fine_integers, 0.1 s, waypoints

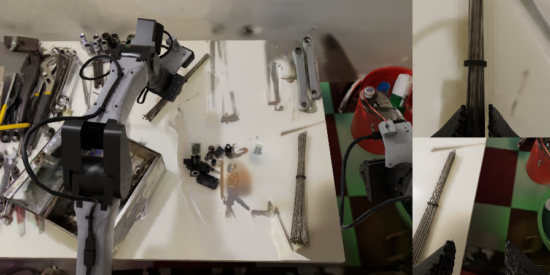R 282 -286 160, 54 9 -84, 15 -99 -1, 41. L 563 111 27, 33 -28 -90, -58 -81 4, 19. Camera -6 11 855, 46 2 -89, 0 -100 -3
28162,-28561,15971,-29552,-2218,-8815,4132,56315,11107,2696,27695,-8782,6030,1887

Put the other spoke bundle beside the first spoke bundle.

28162,-28561,15971,-29588,-2178,-8898,4112,56284,11440,6023,27630,-8753,6751,0
